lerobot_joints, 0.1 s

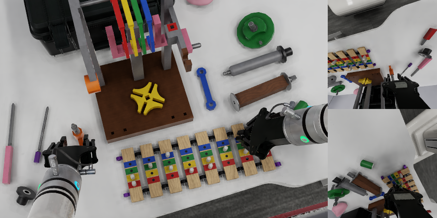R joints 14 96 -139 -78 54 32 155, 291 -136 29, 27 41 -87, -84 54 0, 7. L joints -5 -109 136 87 14 -41 128, 355 166 54, 63 -12 -77, 19 98 0, 36. Camera 110 69 822, 32 -9 -94, -27 -96 0
{"right_j1.pos": 14.4, "right_j2.pos": 95.8, "right_j3.pos": -139.4, "right_j4.pos": -78.4, "right_j5.pos": 54.0, "right_j6.pos": 32.1, "right_j7.pos": 154.8, "right_grip.pos": 11, "left_j1.pos": -4.6, "left_j2.pos": -108.7, "left_j3.pos": 136.5, "left_j4.pos": 86.9, "left_j5.pos": 14.3, "left_j6.pos": -40.6, "left_j7.pos": 127.5, "left_grip.pos": 58}

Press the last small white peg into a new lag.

{"right_j1.pos": 14.5, "right_j2.pos": 95.9, "right_j3.pos": -139.6, "right_j4.pos": -77.8, "right_j5.pos": 54.2, "right_j6.pos": 31.8, "right_j7.pos": 154.4, "right_grip.pos": 0, "left_j1.pos": -4.6, "left_j2.pos": -108.7, "left_j3.pos": 136.5, "left_j4.pos": 86.9, "left_j5.pos": 14.3, "left_j6.pos": -40.6, "left_j7.pos": 127.5, "left_grip.pos": 59}
